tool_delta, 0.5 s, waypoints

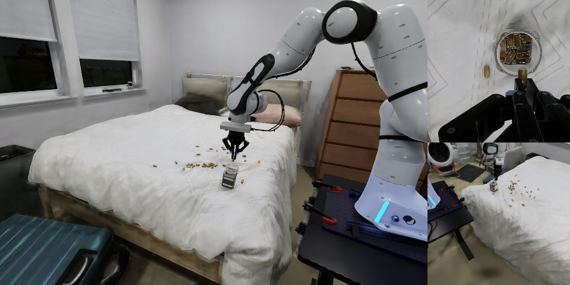R 116 414 941, -3 100 -6, -94 -1 34, 9. Camera 564, 1 35 94, 100 -4 0

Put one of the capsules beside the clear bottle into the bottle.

R529498501501493509491
